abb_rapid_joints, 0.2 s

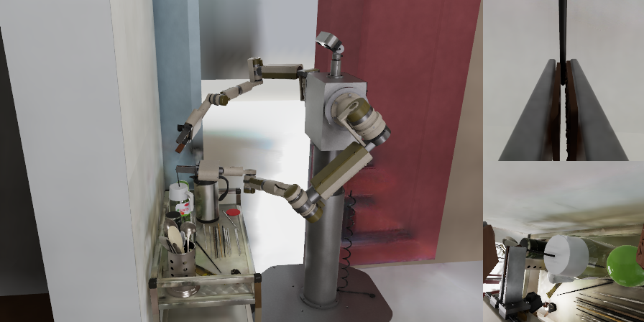R joints -7 44 -97 -94 -30 -122, 652 -157 397, 51 65 -57, 10 -70 -71, 84. L joints 43 89 -69 50 70 73, 647 7 345, 100 -7 5, 7 100 0, 2. Camera 552 1717 1000, -9 -93 -34, -100 10 0
T_ROB_R: MoveAbsJ [-7.2,44.4,-96.6,-94.4,-30.1,-121.6], vmax, fine, tool0;
T_ROB_R: g_MoveTo 84.0;
T_ROB_L: MoveAbsJ [43.1,88.8,-69.0,49.8,70.2,73.0], vmax, fine, tool0;
T_ROB_L: g_MoveTo 2.1;

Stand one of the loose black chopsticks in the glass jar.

T_ROB_L: MoveAbsJ [46.6,89.8,-64.2,54.3,68.8,68.8], vmax, fine, tool0;
T_ROB_L: g_MoveTo 0.0;
